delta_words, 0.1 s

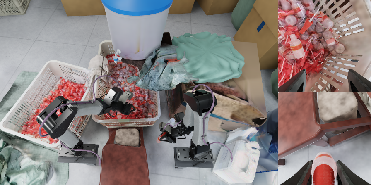R 170 1049 274, -72 69 -11, 22 38 90, 28. L -31 902 420, 66 71 24, 67 -41 -62, 52. Camera 1324, 2 86 50, 100 -2 0

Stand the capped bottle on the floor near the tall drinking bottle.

R right 21 down 28 away 22 tipaway 5 cw 3 tipright 5 close 28 L left 6 down 19 away 26 ccw 7 tipleft 6 close 1
